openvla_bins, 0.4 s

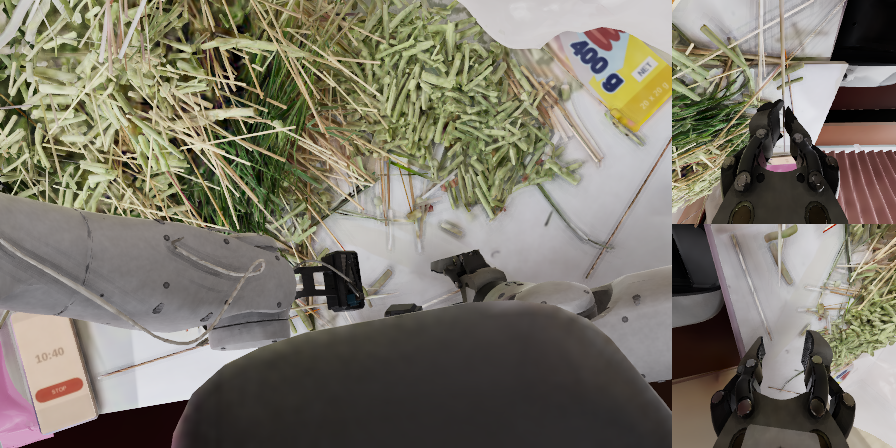R 145 73 968, -27 -15 95, -19 -96 -20, 53. L -87 111 973, 0 18 98, 15 97 -18, 1. Camera 1033, 0 -17 -99

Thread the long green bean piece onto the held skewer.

120 127 128 116 129 166 139 83 137 123 128 128 128 0
